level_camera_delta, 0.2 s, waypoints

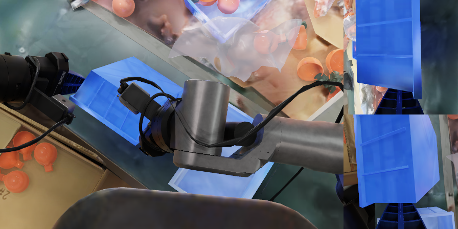R -38 762 214, -30 91 28, 61 -5 79, 0. L -190 755 311, 62 74 25, -47 61 -64, 0. Camera 932, 0 95 30, 100 0 0

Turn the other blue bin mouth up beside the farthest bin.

R498468497505501500500 L514475488500505495500
